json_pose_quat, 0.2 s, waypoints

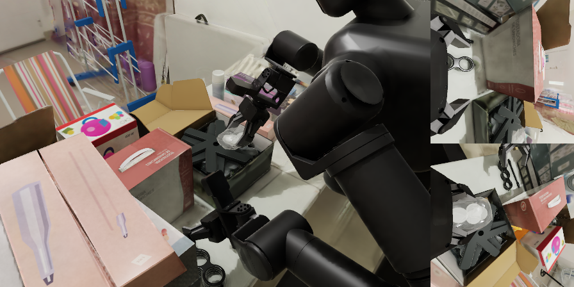R 331 -36 195, 32 45 -83, 85 -52 4, 67. L 250 224 131, 79 -13 -60, -17 -99 -1, 107. Camera -123 629 830, 48 -60 -64, -78 -62 0
{"right": {"position": [0.331, -0.036, 0.195], "rotation": [0.124, -0.832, -0.473, -0.263], "gripper": 0.067}, "left": {"position": [0.250, 0.224, 0.131], "rotation": [0.032, 0.890, -0.077, 0.448], "gripper": 0.107}}

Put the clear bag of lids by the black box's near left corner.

{"right": {"position": [0.271, -0.032, 0.191], "rotation": [0.134, -0.833, -0.469, -0.262], "gripper": 0.056}}
